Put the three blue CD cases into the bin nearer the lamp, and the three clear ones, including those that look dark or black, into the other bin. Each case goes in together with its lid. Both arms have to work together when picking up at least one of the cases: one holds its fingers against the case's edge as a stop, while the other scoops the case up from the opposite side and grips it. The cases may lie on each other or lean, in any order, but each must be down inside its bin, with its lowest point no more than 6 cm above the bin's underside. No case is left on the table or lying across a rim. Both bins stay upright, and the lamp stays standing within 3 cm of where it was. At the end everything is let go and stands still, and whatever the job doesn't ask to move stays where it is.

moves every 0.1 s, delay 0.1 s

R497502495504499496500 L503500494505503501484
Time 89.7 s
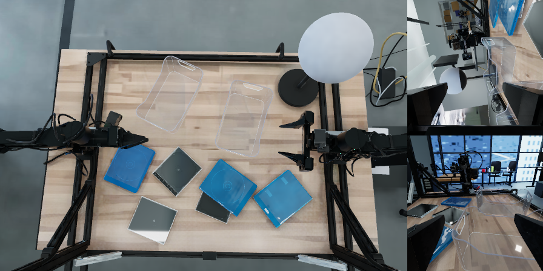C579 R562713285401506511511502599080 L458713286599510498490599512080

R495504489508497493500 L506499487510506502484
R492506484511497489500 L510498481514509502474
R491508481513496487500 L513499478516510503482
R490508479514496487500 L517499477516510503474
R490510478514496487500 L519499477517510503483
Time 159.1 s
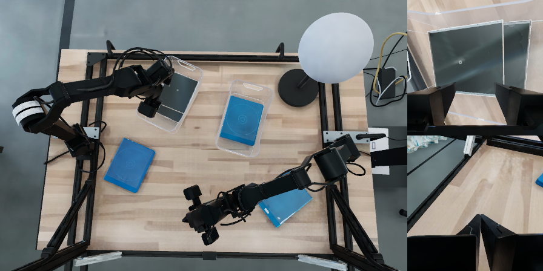C579 R485743221425558469462499593000 L468739335526594523456533416055

L499491497
L499493498
L499494498
L499494498
L500495499
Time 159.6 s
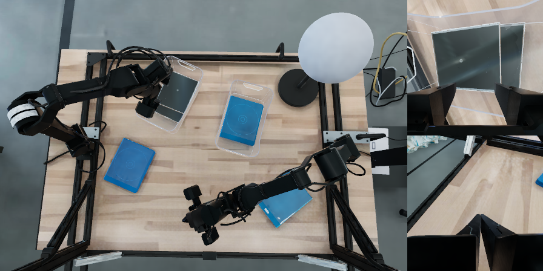C579 R485743221425558469462499593000 L467736334526594523456533416055

L500495499
L500495499
L500497500
hold
hold
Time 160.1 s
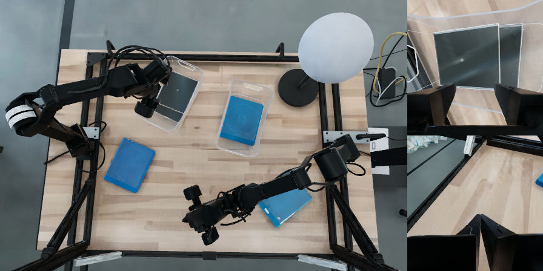C579 R485743221425558469462499593000 L467734333526594523456533416055

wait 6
R506498503 L498489495
R513497506 L496477491
R517498507 L495471489
R517497507 L493471489
R518498508 L495477485499503505490
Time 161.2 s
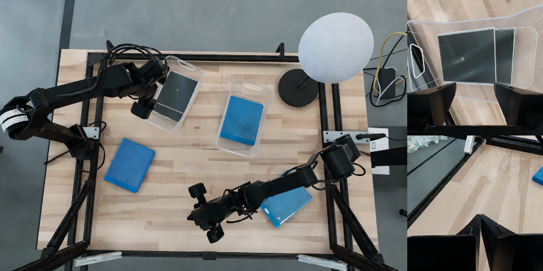C579 R491741224425558469462499593000 L465723329526594523456532416053

R518497509 L496482480498507510490
R516497508 L494492472497510512482
R514498507 L491500466497510513487
R510499505 L491504471498508511493
R508501503 L490505473498508510488
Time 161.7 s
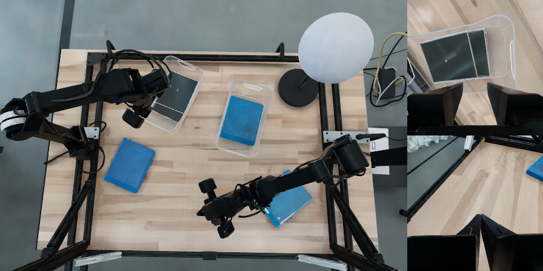C579 R498740227425558470462499593000 L462720316511598517440521423034

R508503503 L486508471497508510489
R508503503 L485509470498508511493
R507502503500500499500 L483510470498508511488
R506503504 L482511470497509511488
R505502502 L481511472497508511493
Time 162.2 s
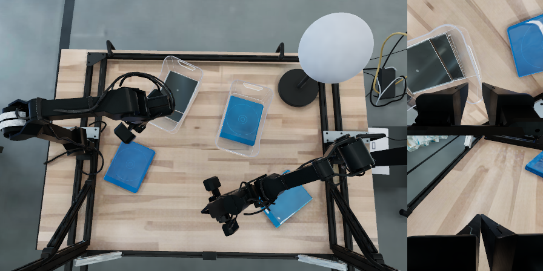C579 R502741229425559470462499593000 L453725300494599513426505433013

R505502502 L480511473498508511488
R505502502 L478513473498509512488
R505502502 L479512475497509511500
R504502502 L478513476497508511500
R504502502 L475514477498508511500
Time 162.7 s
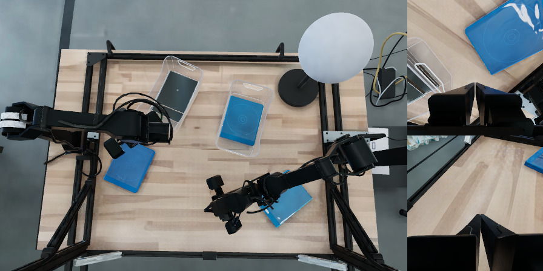C579 R504742230425559470462499593000 L444730289480597512418490443000

R503501501 L476513478498508511500
R502501501 L475514480497509511500
R502501501 L473514480497509511500
R502500501 L473514481497508511500
L473515483498508511500
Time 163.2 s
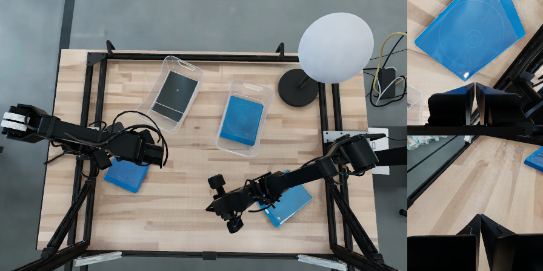C579 R505743230425559470462499593000 L431736279464592513414472457000

R501500501 L473515486498508511500
L475514487498507510500
L484510491498505506500
L488510495499504505500
L490510496499503504500
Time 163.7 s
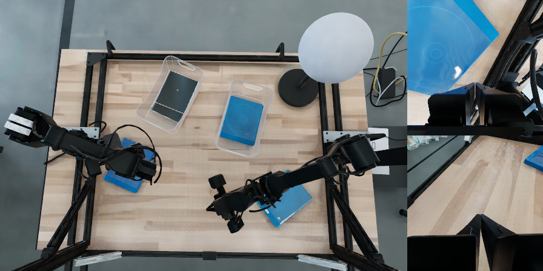C579 R505743230425559470462499593000 L421743274453587515415460466000

L489510497499503504500
L491509498499502503500
R500501501 L493507498500502503500
L494505498
L496504498500501502500
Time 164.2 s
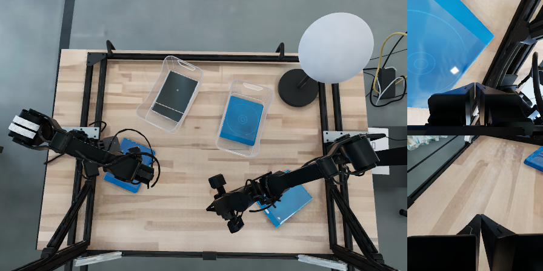C579 R505743230425559470462499593000 L417746273450585517416456470000

L496504499
L496504499499501502500
L496504499
L497503499499501501500
L497502499
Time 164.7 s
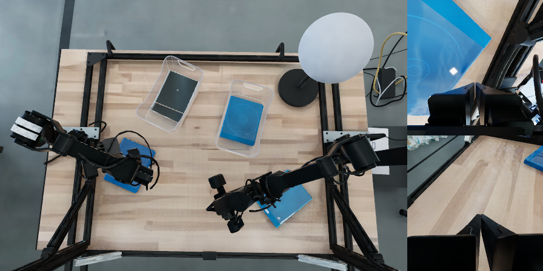C579 R505743230425559470462499593000 L415748272448584517416454471000

hold
hold
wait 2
L497508502
L494517502
L496517501
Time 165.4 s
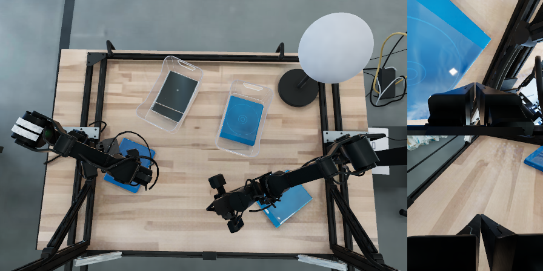C579 R505743230425559470462499593000 L414752273448584517416453472000

L498513501
L513507493
L526503486
L530500484
L530500485
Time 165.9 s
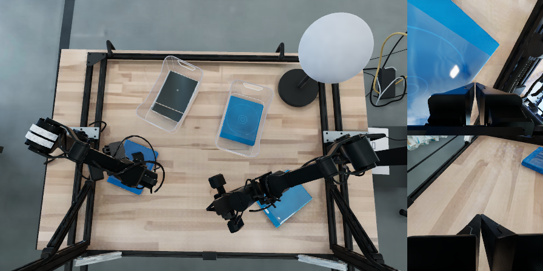C579 R505743230425559470462499593000 L420755269447583517417452472000

L532500484
L536500484
L537501484
L500500500500500500500
L500500500500500500500
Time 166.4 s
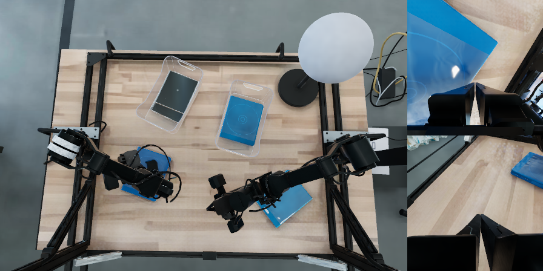C579 R505743230425559470462499593000 L434754262449584516416454472000

L488502505502500504500
L502500499
hold
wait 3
R492497503500505501500 L499492500
R485496507500510502500 L498484500
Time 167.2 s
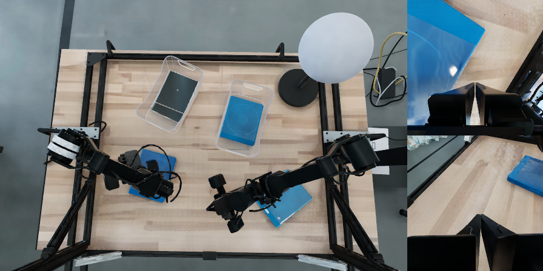C579 R504742230424558470463499593000 L430754263446582517417452472000

R479494510499514502500 L500485500499502495516
R476495513499516502500 L502491499497504490516
R474495513499516502500 L505494498496506485529
R474495513500516502500 L507494497496507483518
R474495513500515502500 L509494496495507482526
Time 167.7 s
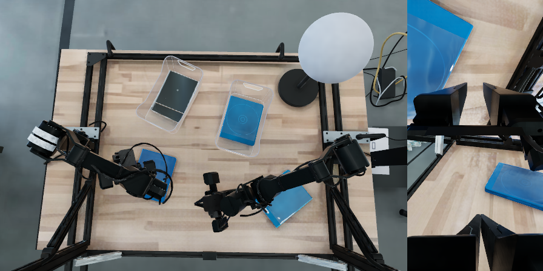C579 R492740237417555491489499599000 L431749262463591516408466480031

R474495513499515503500 L511494495495507482517
R475497513499514503500 L512495495495506481526
R476498512499513502500 L512496495496507482518
R486499507500508501500 L507498497498504489510
R489502506500507500500 L507498497498504490517
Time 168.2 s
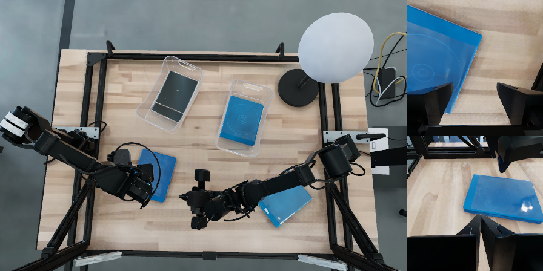C579 R481739243415552510511499599000 L436746260491599510401492492064

R487501506500508501500 L508498497497504488516
R487501506500507501500 L508498497497504489510
R491503504499506501500 L507499497497504489500
R494506503500505501500 L507500497497504490500
R495507503500504501500 L507500497498504490500
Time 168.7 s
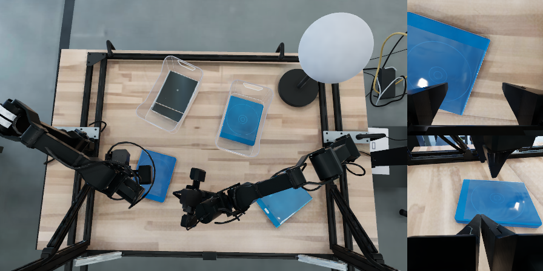C579 R476740245416550520522499598000 L440746258511599504401511499079

R495505503500503500500 L506499497498503492500
R497503502 L502500499499502496500
R498503501 L502502499499502496500
R498504501500502500500 L503502498499502495500
R497504502 L503503499499502494500
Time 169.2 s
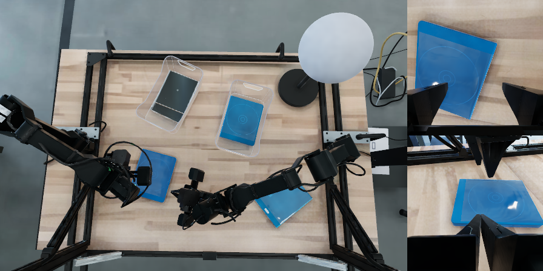C579 R474742246416550522524499597000 L441746257520598501402520501079

R497503502500503501500 L504503498498502494500
R498503501 L503502498499502495500
hold
hold
hold
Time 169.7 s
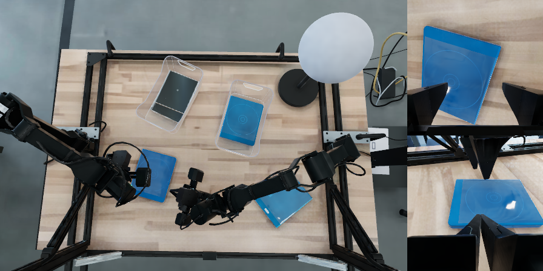C579 R474743246417550524527499596000 L442747256526597499403526504079

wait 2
R498516500499500498500 L501506500
R497531499498500495500 L503512500499500500500
R498533499499500495500 L503513500
R496524500499500495500 L505511499
R494518501498500494500 L507510498
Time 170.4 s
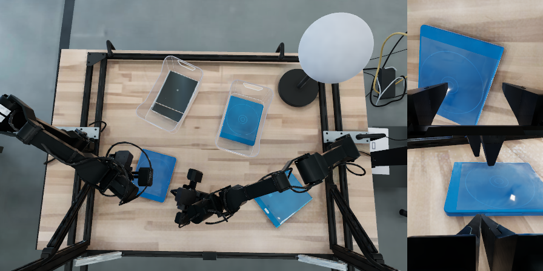C579 R472755246421556523527499596000 L444752256526597498403526503079

R495512500498500496500 L512508497
R498509500 L516504496
R499506500 L510503497
R499503500 L502506499
R500502500 L502503499
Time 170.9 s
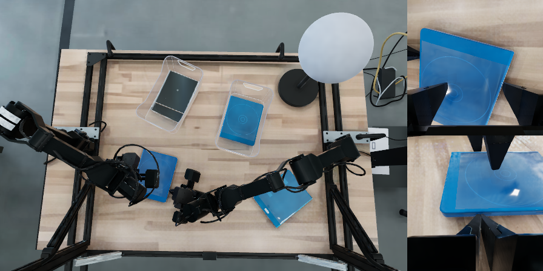C579 R471758246422558522527500596000 L448754255526597498403526503080

R501502500 L506500499
R501502501 L509498498
R500502501 L509496498
R500502502 L511493499493499498500
R499502503 L512491499486499498500
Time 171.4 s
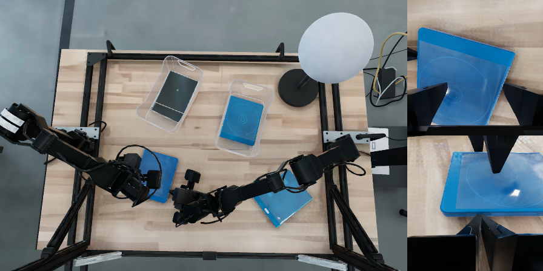C579 R472758245422558522527500596000 L449754255522597497403522503081

R499502503 L511489499482498498500
R499501503 L511486499482496497500
R500503504 L511486499481496496500
R499502505 L511486499481498497500
R499502504 L511488499481501498500
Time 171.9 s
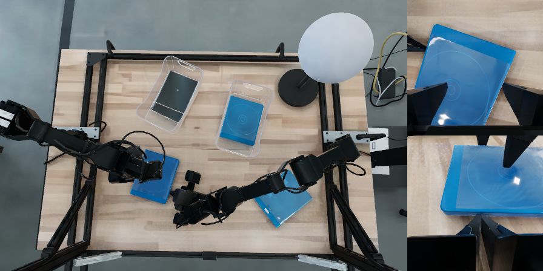C579 R472758244422558522526500596000 L449751256520593469402518492081

R499502504 L511489499481504498500
R499502504 L511490497483508497500
R498502505 L511489495486512497500
R498502506 L511488494492514496500
R498502506 L510487494497516495500
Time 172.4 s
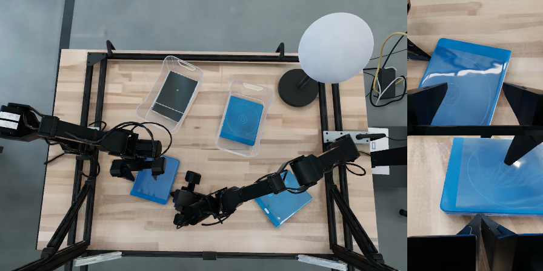C579 R472758244422559521526500597000 L450749254510582444401513502081

R498501505 L509487495502515492500
R498502506 L507487495505515490500
R498502506 L506487496507511486500
R498502506 L506486497508507483500
R499502506 L504485498507502481500
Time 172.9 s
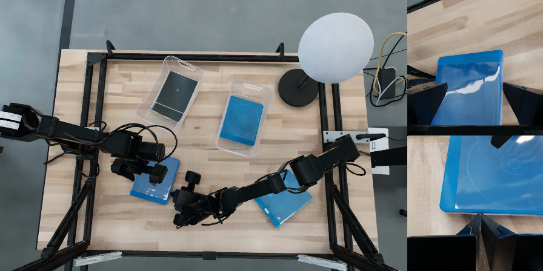C579 R472758244422559521526500597000 L450744252511584447407527525081

R498501506 L505484500506499479500
R499502506 L506485500504496478500
R500502502 L503487500502496480500
R501503499 L500493500501497488500
L501494500501497488494
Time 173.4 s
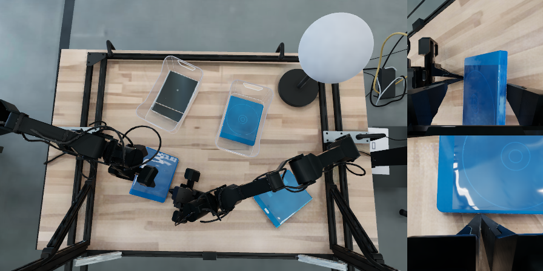C579 R471758247422558523528500596000 L453737252541578453420555524081

L503493499502496486494
L502495499501497490500
L502499500503495493477
L503501500505494493477
L503503500508491493462
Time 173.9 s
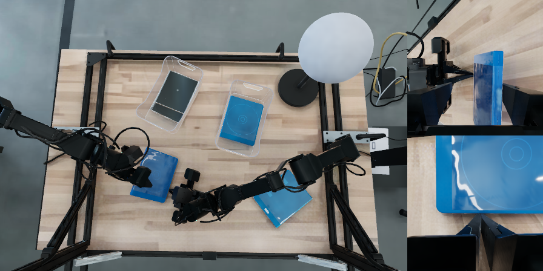C579 R471758247422558523528500596000 L453736251558572462430568521049

L502503501508490494474
L500504501504494497460
L499504501501498499470
L499502500500500500483
L500501500500500500487
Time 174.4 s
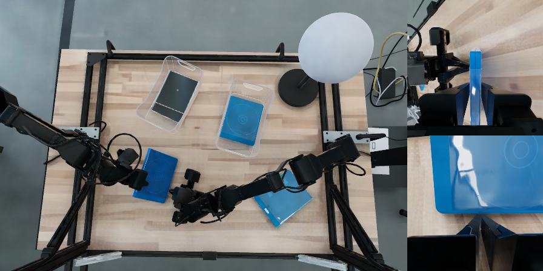C579 R471758246422558523528500596000 L453738251563571469431569520014

L501500500500500500487
L501499500500499500487
hold
hold
hold
hold
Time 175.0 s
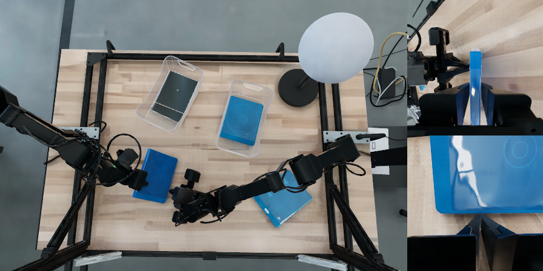C579 R472758246422558523528499596000 L454737251563572470431569520014

R510494499500500497500 L507489505
R521488497499499493500 L513480511
R529486497498499492500 L519473513
R532487494498499493500 L520473514
R529488496498500494500 L519475514
R529489496498499495500 L519477515
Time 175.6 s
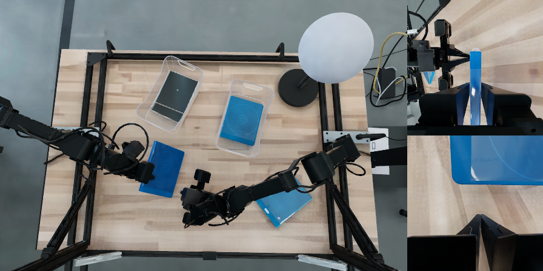C579 R485754244430569521526497597000 L462726257563571470431570519014

R531490497498499494500 L520476516500501499490
R533490496498499494500 L522475517
R520492497498500497500 L514485511
R520494497498500497500 L515486511
R525494498499500496500 L519483514
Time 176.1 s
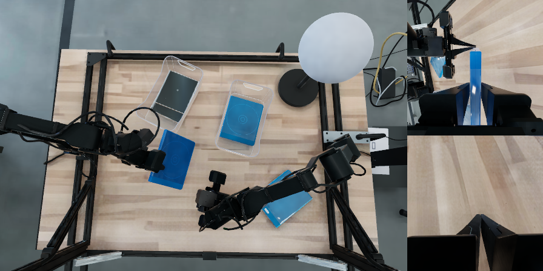C579 R498752243437575518525498597000 L471717264563571470431570519014

R532493496498500494500 L525476519
R520495497499500497500 L515486511
R519494498499500497500 L516487512
R526495497498500496500 L520487515
R532494496498499494500 L526481521
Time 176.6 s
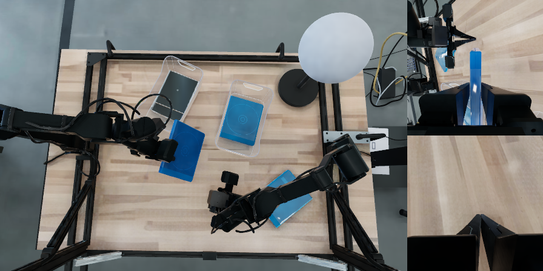C579 R512750241444581516524497597000 L481709272563571469431570519014

R519495498499500497500 L516489512
R519496498499499497500 L517491513
R524495497498499496500 L522490516501501499490
R531495496498500495500 L528485522
R518495497 L517491513
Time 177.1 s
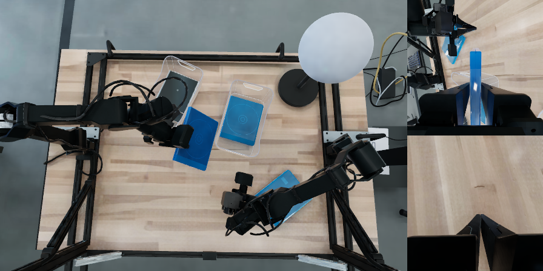C579 R525749239452587514523497597000 L493703280564571469432570520014

R517495498499500497500 L517494513
R522495497498499496500 L524495517
R529495495498499495500 L529492522
R517497497 L518494514
R517497498499500497500 L518497513
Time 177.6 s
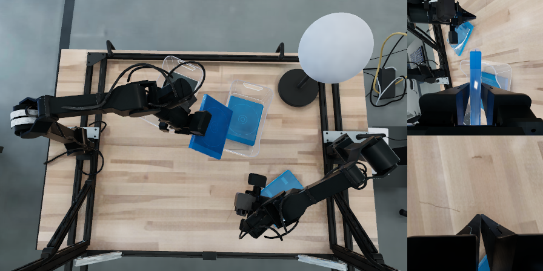C579 R536748238458590512522497597000 L503701288564571469432570520014

R522496497498500496500 L524500517
R529496496498499495500 L529499523
R528496496498499496500 L529501523
R527496496499499496500 L529504522
R527497497499500495500 L529507522
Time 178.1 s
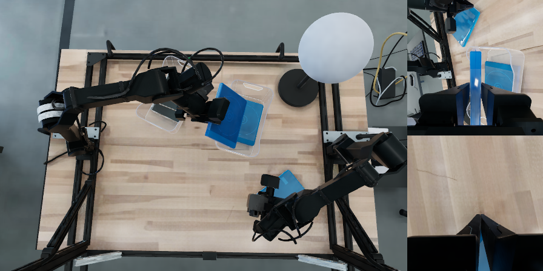C579 R549747237466593510521497598000 L517702297564571469432570520014

R527497497498500495500 L529509521
R527497497498500495500 L528512521501500499490
R524496496498499496500 L524513519
R526497496498499496500 L520520508501500502490
R528498496498500495500 L517528499501500505490
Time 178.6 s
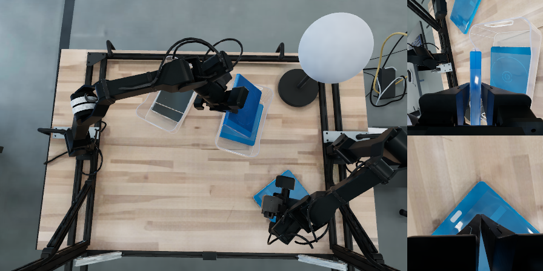C579 R563746235475596508520497598000 L530709306564571470432570520014

R523498497498500496500 L513526495501500506490
R522498497498500496500 L512526497501500506490
R525498497498500496500 L513529497502500506490
R520498496499500497500 L510525498502500505490
R521499497498500497500 L508523497501500504490
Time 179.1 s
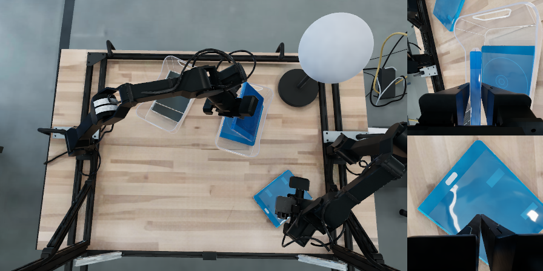C579 R576746233483598506519497598000 L535724304555578471425562523014

R526499496498499496500 L508522498501499503490
R530499495498499495500 L508514497501499503514
R529500496498500495500 L507502497501500501513
R525501497498500496500 L498498500500501500525
R523503497498499496500 L489505502500500500515
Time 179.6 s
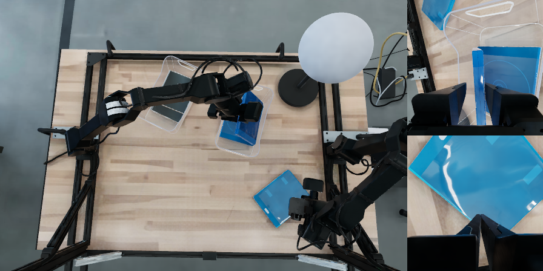C579 R589747232492600505518497598000 L538729303553580472423559523031

R519504496498500496500 L484508504500500501519
R517505497498500497500 L485507503500500500511
R514505497 L490511502500500500512
R513504497499500499500 L495518501500500500506
R507501498 L498513501
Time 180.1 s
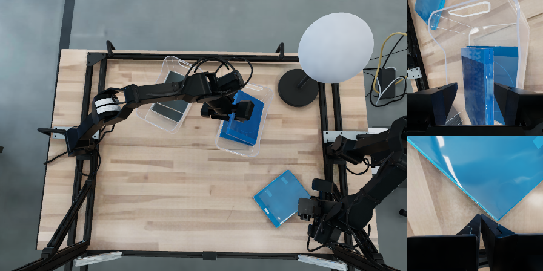C579 R598750231497600503518497598000 L532735305553580473423559523054

R503500498 L496500500
R501500498499500500500 L494492500
R501499498 L494490500
R500499498 L495492500
R500499498 L496494501
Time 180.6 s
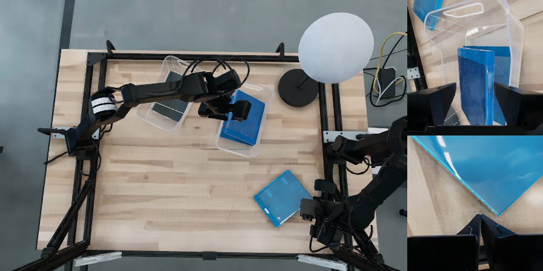C579 R600750231498600504518497598000 L530732306553580472423559523054

R500499498 L496496501
R500499498 L496496500
R500499499 L497496500
R500498498 L496497500
R500498498 L497497500
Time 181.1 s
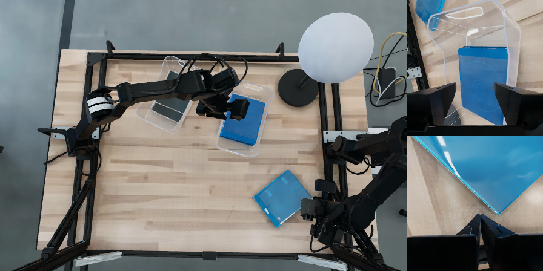C579 R600751231498600504518497598000 L528730306553580472423559523054

R500498498
R499499498
hold
hold
hold
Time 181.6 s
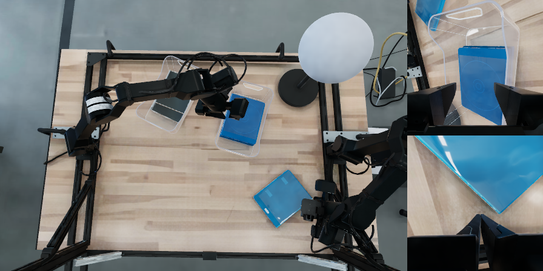C579 R600750230497600503518498598000 L528729306553580472423559523054

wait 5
R500507501 L494487501
R500513500499500499500 L488473502
R500511500 L490477501
R499509502 L493488494504503499490
R497510504 L493498487508505498490
R490508517 L492497480511507496483
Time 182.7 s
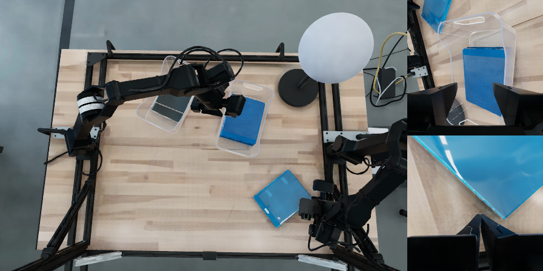C579 R599756232498600501518499598000 L523721304554581475425559531043

R483503527 L492498478512508496488
R485501525 L494499483510506497493
R485501523 L495500479511507496489
R483501524 L495501472512508495489
R479500525 L496502467514509494483
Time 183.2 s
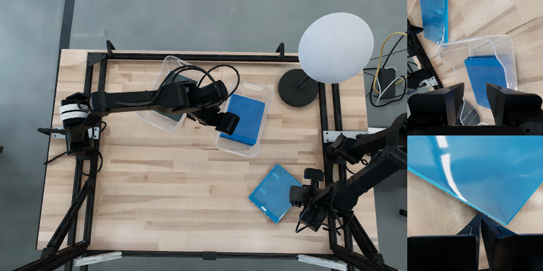C579 R592756243499600501518499598000 L520720293557580483435557550025

R479500524 L497504467514509495489
R477500522 L500506468514509495487
R476500522 L502507470514509495492
R490499510 L504509470514509495490
R506497499 L505510471513509495500
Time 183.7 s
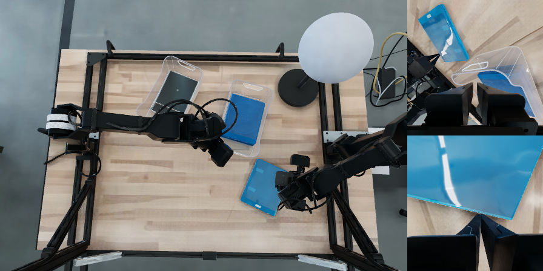C579 R582756253499600501517499599000 L519723277563577492450549572000

R508494495503495500516 L507511473513509495500
R502491498504489501516 L508514475513509495500
R495487497505483502529 L509515476513508495500
R492486495505481502518 L509515477513508495500
R490487491506481501526 L510516479512508495500
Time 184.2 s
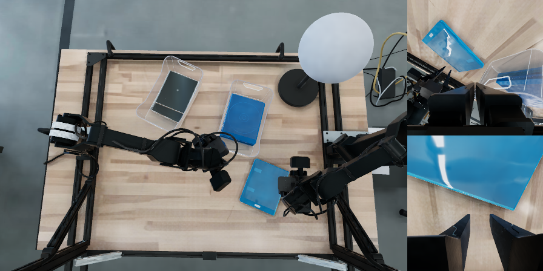C579 R583751250496600506498494600031 L523729265570572498467535587000

R488488489506481501517 L511516479512508495500
R487490489506480501526 L512517481512507496500
R486491489506480502517 L513517483512507496500
R487492489506480502526 L512518484511507496500
R486493488506480501517 L512516486511507496500
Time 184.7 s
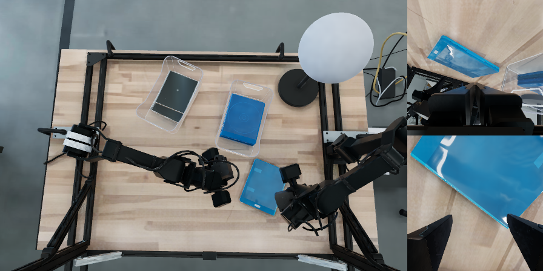C579 R576746245491599513465484593069 L528738255576565501482519596000

R485495488506481501510 L512516488511507496500
R485496488506482501500 L511515490510506496500
R491498492503488501500 L506511493506504497500
R492499494503490501500 L505508496504503498500
R492500493503489501500 L504509497504502499500
